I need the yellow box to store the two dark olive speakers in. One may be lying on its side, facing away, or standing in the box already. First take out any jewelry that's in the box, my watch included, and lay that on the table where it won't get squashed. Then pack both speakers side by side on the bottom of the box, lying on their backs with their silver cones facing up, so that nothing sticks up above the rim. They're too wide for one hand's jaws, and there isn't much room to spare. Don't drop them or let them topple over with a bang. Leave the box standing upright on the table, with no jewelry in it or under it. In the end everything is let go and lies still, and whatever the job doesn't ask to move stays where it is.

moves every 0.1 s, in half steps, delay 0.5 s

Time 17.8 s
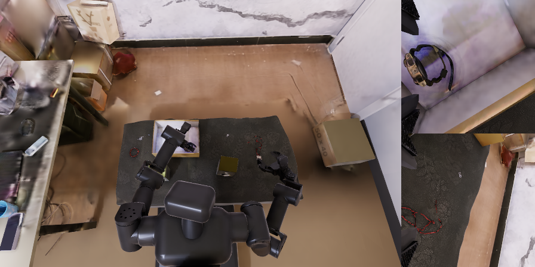C570 R602818335465558574590499544083e580773215 L483853355527596503582479446083e445758288

L502512502
L502510504
L500506502
L500500502502500502494
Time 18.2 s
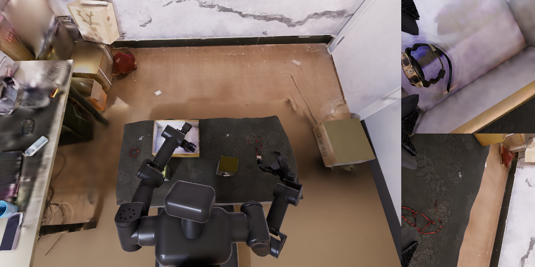C570 R602818335465558574590499544083e580773215 L483854355527596503581479446083e445756290

L498500502502500502494
L500500500500500500494
L498502500498500500487
L498502500500500500487
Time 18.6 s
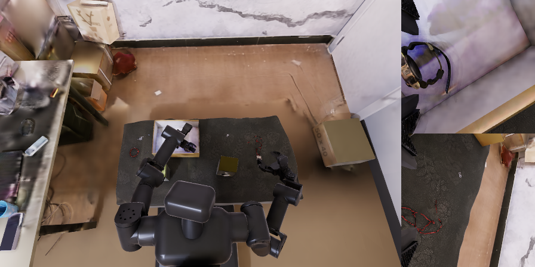C570 R602818335465558574590499544083e580773215 L484856355527596503581479446083e445755290

L496498504502500500487
L500500500500500500487
L498504496498498500487
L498502498498500500487
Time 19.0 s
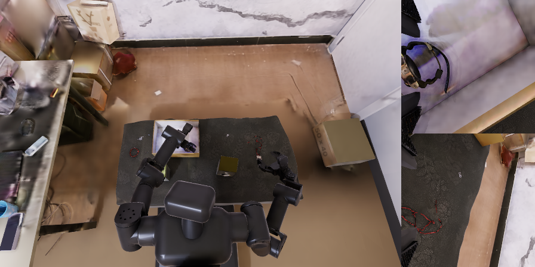C570 R602818335465558574590499544083e580773215 L484857355526596503581480446076e445755290

L498502498500500500494
L498502498500500502494
L500504498500500500494
L500502498500500500504
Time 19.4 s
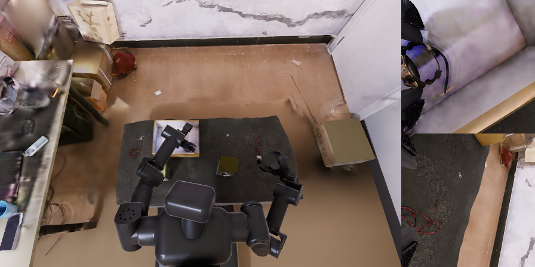C570 R602818335465558574590499544083e580773215 L484856356526596504582480446064e445755291

hold
hold
L500502498
L500502498
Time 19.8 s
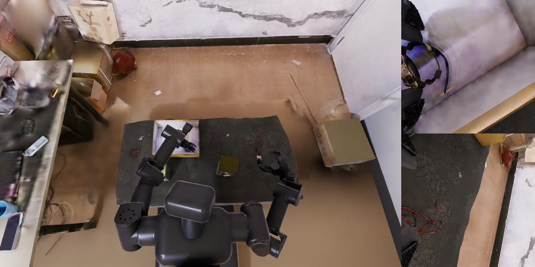C570 R602818335465558574590499544083e580773215 L484856356526596504582480446064e445755291

L500502498
hold
L494482496
L488462497500500498500
L476440504504506494500
L470428506507510489500
L452424506511518491500
L446422504513522491500e385480491
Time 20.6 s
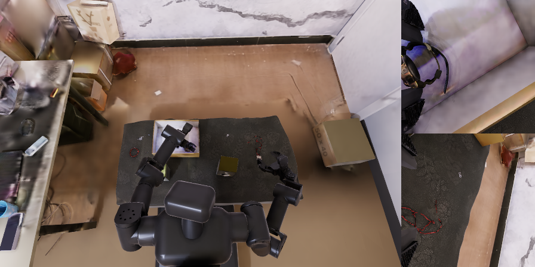C570 R602818335465558574590499544083e580773215 L483855355525597503582480446064e443755290

L428428504516528495500e375464490
L412430507518530499500
L416446502516526503500
L428460498512522505500
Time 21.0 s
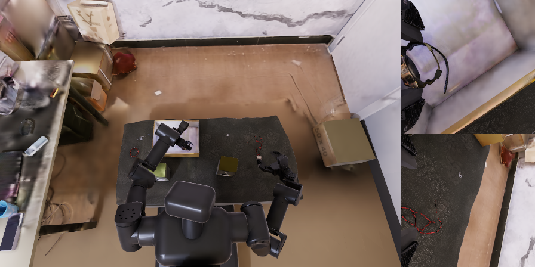C570 R602818335465558574590499544083e580773215 L478844356530595505578478441064e432757288

L434468497510520505500
L458478499506514504500
L454482498504512504500
L447482494504514504500
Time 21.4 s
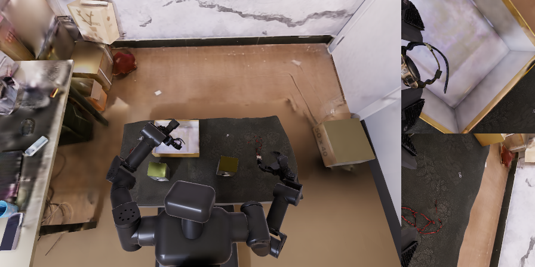C570 R602818335465558574590499544083e580773215 L464830356535593509565482426064e410751285

L423480496504514506500
L456486497502510504500
L454490496500508504500
L447490488498510504500
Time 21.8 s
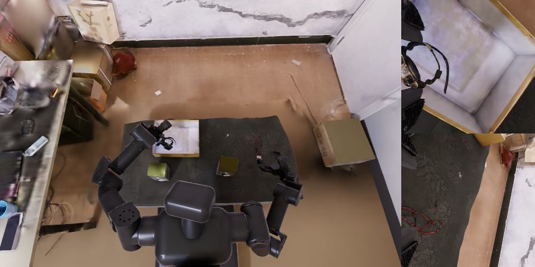C570 R602818335465558574590499544083e580773215 L452825355534594509555488417064e397744282

L423490488498508506500
L453494494500506504500
L451498492498504504500
L441498487496506502500
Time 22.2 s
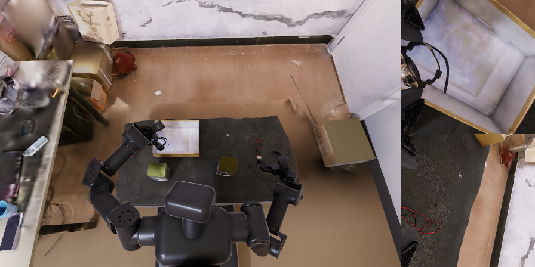C570 R602818335465558574590499544083e580773215 L441823354532594508549491413064e390739278

L421498488494506504500
L449498492496504504500
L455504485496504504500e489500485
L448512476494506502500e486500479
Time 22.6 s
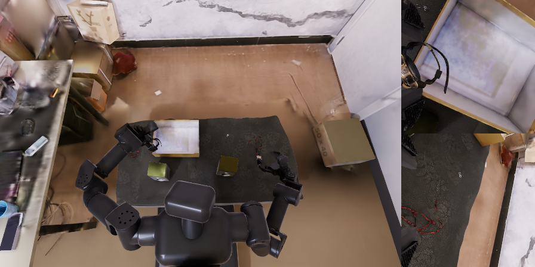C570 R602818335465558574590499544083e580773215 L430822352529596506546492411064e386736276

L436518473494504502500
L443526464494504502500
L452536456492504503500
L458540453490504501500
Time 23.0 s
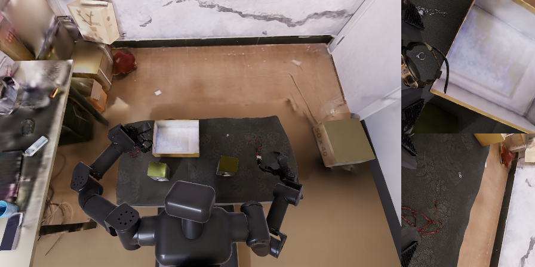C570 R602818335465558574590499544083e580773215 L418822350526597502542491410064e382733273

L466544452492504501500
L470548452492502501500
L474554446492502501500
L483534465
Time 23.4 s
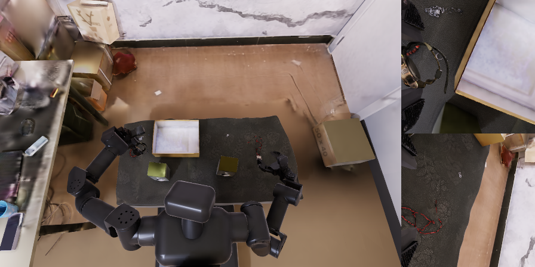C570 R602818335465558574590499544083e580773215 L406827343524597497539488409064e380733269

L485536467496502498500
L485546465496502498500
L483552457494500500500
L491548467
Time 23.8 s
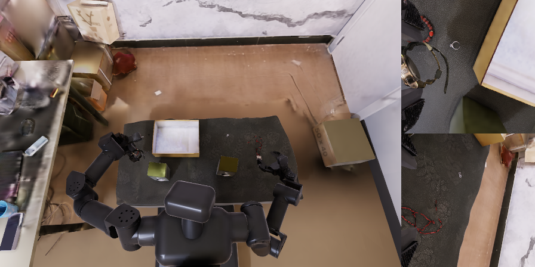C570 R602818335465558574590499544083e580773215 L400835336523597493537484408064e378734266

L498540478
L500534480
L501528484e508520493
L503518490e508518495
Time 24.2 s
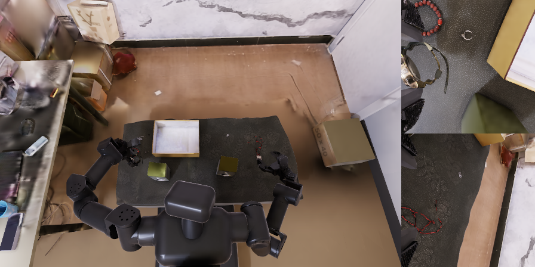C570 R602818335465558574590499544083e580773215 L396844328523597489536481409064e378737264

L506516494
L504514498
L504514498
L502512498
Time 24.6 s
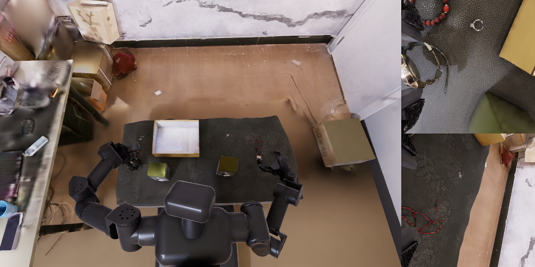C570 R602818335465558574590499544083e580773215 L395850325522597489536481409064e379739263

L504512498
L504512498
L504512498
L504506498498500498520
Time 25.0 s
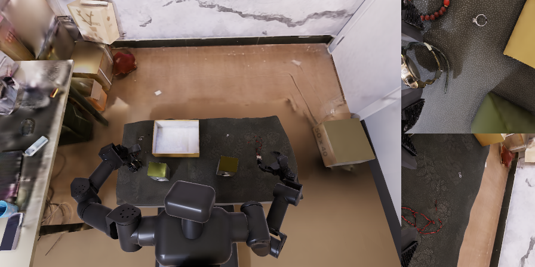C570 R602818335465558574590499544083e580773215 L395854324523597489536481409064e380741262

L504502498498500498520
L504500500500502498517
L504498502500502500509
hold
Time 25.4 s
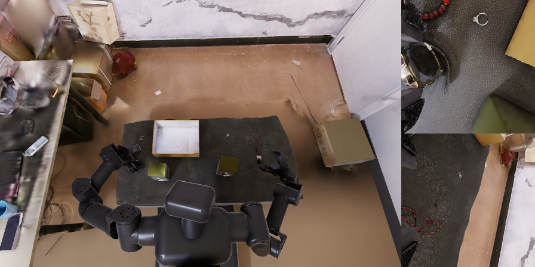C570 R602818335465558574590499544083e580773215 L395856323523597489536481409064e381742262

L504498502
L504500502
hold
hold
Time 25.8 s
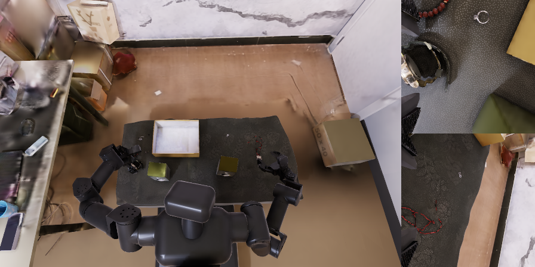C570 R602818335465558574590499544083e580773215 L395857323523597488536480409082e381743263

hold
hold
hold
hold
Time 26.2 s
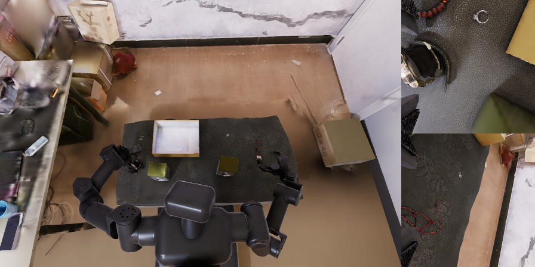C570 R602818335465558574590499544083e580773215 L395857323523597488536480409083e381743263

hold
R466472481509492491460 L494470502
R435446461521486484460 L487442507
R429446457521486484460 L483440511506500500500
R441458462517488487460e504458421 L489454509508500501500
R443460468515488487460e520450426 L492464501508500501500
R462484473505490492461 L496478498
R456484479508490493473 L498484496508502501500
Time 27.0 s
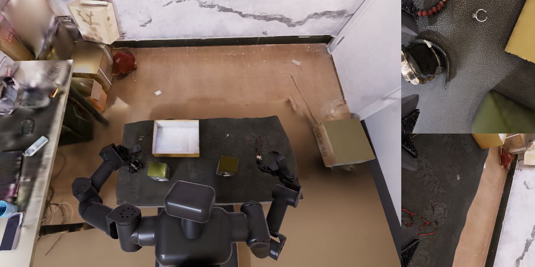C570 R598814333464555575588493547073e579772211 L395853323523596487535479409083e380741262

R446476478513490489489e508460453 L504484494514504503500
R434472473515488489500e516448445 L501480490518504503500
R427480469515486487500 L505486486520504502460
R426484474515488487500 L509492485522506502460
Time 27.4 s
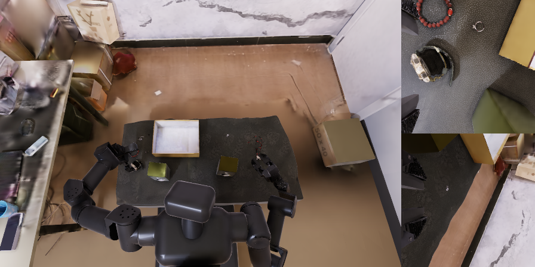C570 R587805326463550579583479552019e577766197 L393844324523597492535484408083e376735258

R426486476513488489500e515458467 L513494483522506502460
R426488480515488491500e532454473 L511494481524506504460
R422496476513486489500 L511492481524506504460
R420498476513486489500 L512494477522508502461
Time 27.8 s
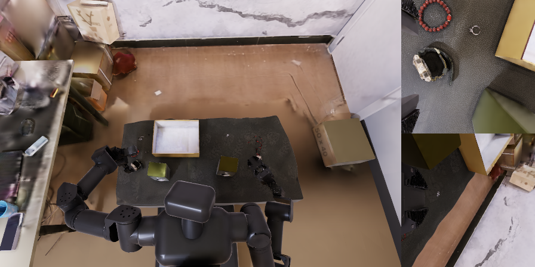C570 R575800322461544581576465555000e578758188 L393841324521598504533497406080e371730252

R451496488508492495500e528476494 L507498481512504501472
R451498490508492495500e536476499 L507500481512504501488
R437502485511490489500 L509496489520504502500
R418500482513488491500 L510496479522506504500
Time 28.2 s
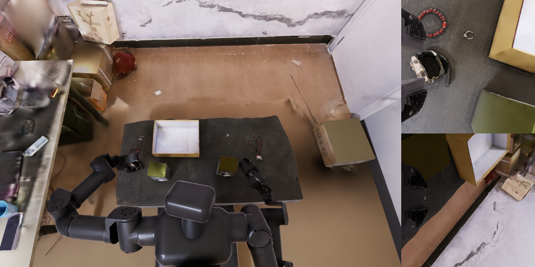C570 R561798318458539582568453557000e580752182 L396839323519596522529516406028e368724245

R447500488508492495500e512492501 L507500481512504503500
R449498490510492495500e518494505 L509500481512504501500
R437500487513490491500 L509494489520506502500
R420500482513488491500 L512496479522508504500
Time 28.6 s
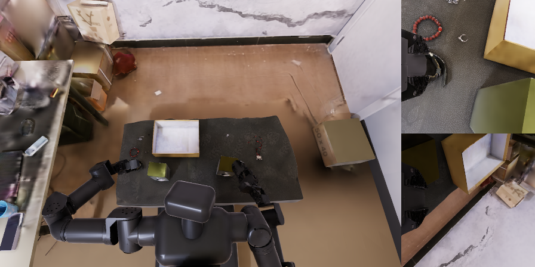C570 R550797315456535582560444556000e583748181 L398838321519592534526529408000e366719241

R449500490508492495500 L509498481512504503500
R449500492510492495500e507506508 L509498481512504501500
R437504491513490491500e507510512 L507492489522506502500
R423510486513488489500 L510496479524506502500
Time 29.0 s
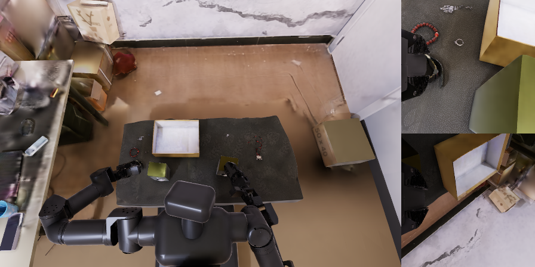C570 R540797314453532583554437555000e584748181 L399837320519588544523539411000e366717238

R451506492508494495500 L509502481512504501500
R453510494508494495500 L509500483512504503500
R441516492513492491500 L511492489520506504500
R427516490513490491500e494524521 L514498479522506502500
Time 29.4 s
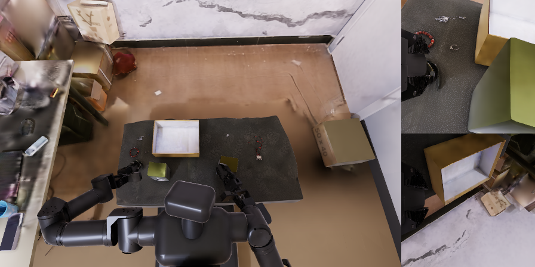C570 R527797311449527582545428552000e583749182 L401835319519580557518554418000e365714236

R425522490513488491500e498526524 L514498479522506502500
R427526490513488491500 L514498479522506502500
R427530490513490491500 L513498481522506502500
R455516493508494495500 L505502486512504503500
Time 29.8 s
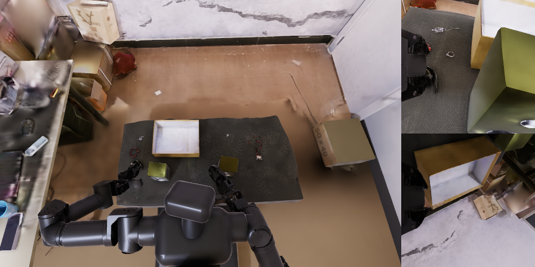C570 R516799309446524581537421548000e581753184 L403833317519572567515565426000e365715235

R456520495506494496500e500520522 L507502485512504503500
R448530496511492491500e496528532 L507494489522504502500
R431538491513488491500 L513498481524506502500
R458524495506494496500 L507502483512504503500
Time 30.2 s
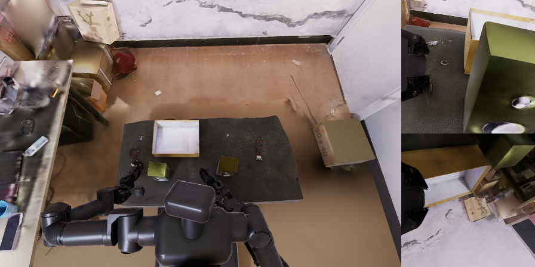C570 R502804307442520579527413542000e579758188 L406832314522559578511578438000e366717235

R460526497506494496500 L507502485512504503500
R448534498509492491500e489528533 L509494489522504502500
R438542497509492491500e485532541 L513498483522506502500
R435540495511492491500 L513498481522506504500
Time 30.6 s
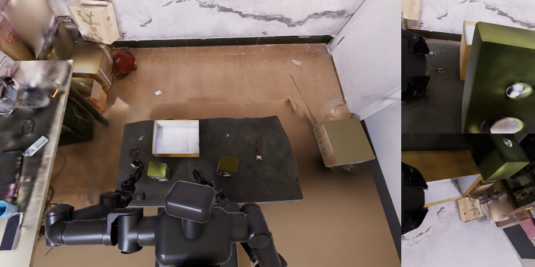C570 R492809306439518577520409537000e577763193 L408830313523548585508586449000e366720234

R437542495509492491500 L511496483524506504500
R446538496508492493500 L511498483520504502500
R464526499506494496500e495520537 L507500487512502503500e509524485
R472524500504496498500e501516536 L504502494506502502500e505512488
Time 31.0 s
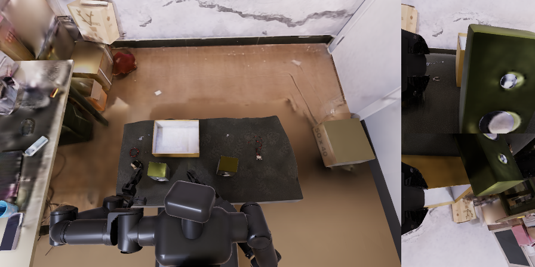C570 R482815306437516575514406532000e573768198 L410829311525537590505592461000e368726234

R472522500504496498500 L498502496
R474522500
R480516502502498498500
R486514501e502510526
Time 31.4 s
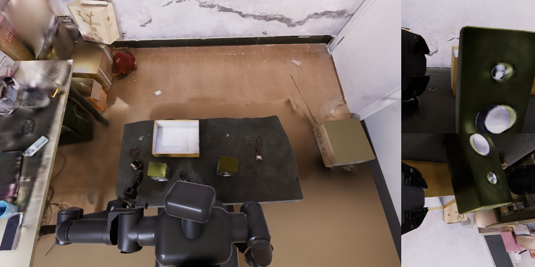C570 R473822305434515574509404528000e568772203 L411828309527525593502596474000e369731234

R488510501e508508527
R488508499502498498500
R488508499
R490508501
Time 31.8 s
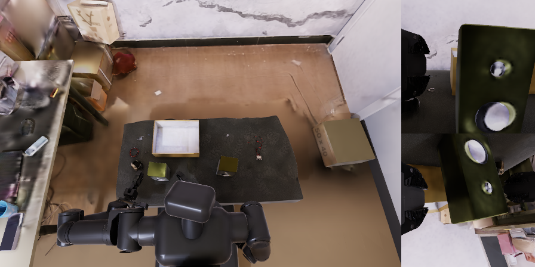C570 R468826306433515572506404526000e567775209 L411828308528523593502597475000e370732232

R490508501502500500500
R492506501e508506521
R496504500e512504521
R496500498
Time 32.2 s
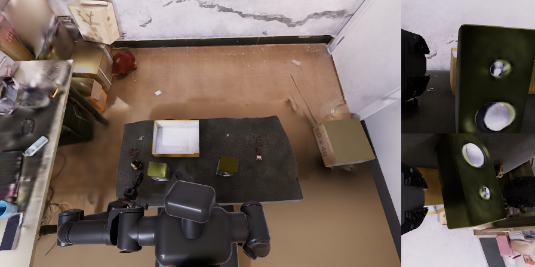C570 R466828306432515572505403525000e567776212 L411828308528523593502597475000e370732232

hold
hold
hold
hold
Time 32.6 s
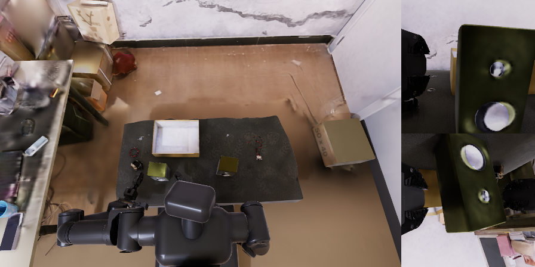C570 R464829306433514573505403524000e567777214 L411828308528523593502597475000e370732232

R485506509 L517506509
R469512518 L535510515
R460510523 L546510519
R462510521 L544508521
R467508515502502500500e479510536 L535506515500502498500
R473504512e487508535 L531504512
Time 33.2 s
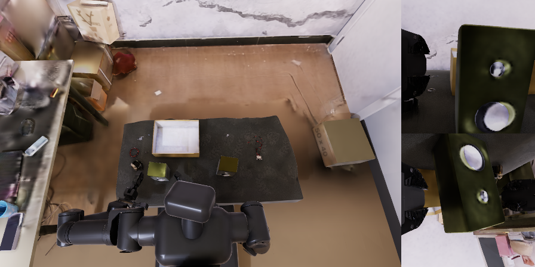C570 R463830306432515572505403524000e566778216 L412829308528523593501597475000e370733232

R476502502 L521500508
R482498499500498502500 L518498505
R488496497 L512498501
R490494495 L512498499500502498500
